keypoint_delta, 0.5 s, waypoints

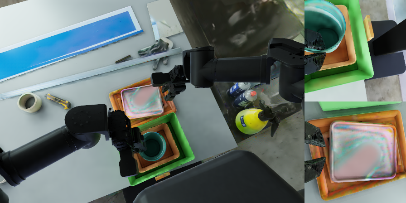R 61 908 301, -28 96 -5, -19 0 98, 24. L -49 797 33, 19 96 -22, -97 14 -21, 5. Camera 986, 0 96 28, 100 0 0

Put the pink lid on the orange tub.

R500500500501500496499500505 L517564508505498500496499498
